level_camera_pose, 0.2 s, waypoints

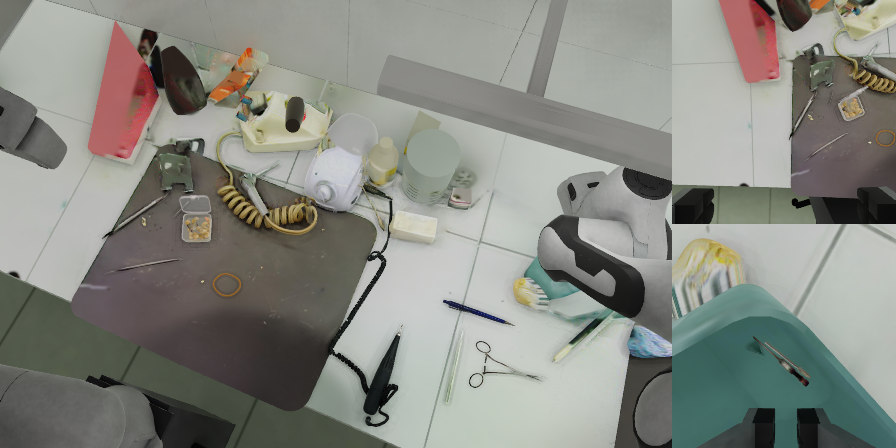R 442 1050 361, 0 100 0, -18 1 98, 12. L -463 768 409, 1 100 4, 93 0 -36, 78. Camera 1105, 0 93 36, 100 0 0
R611763340500600500482501598012 L384692352501600504593500464078

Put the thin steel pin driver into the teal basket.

R610762340500600499482501598014
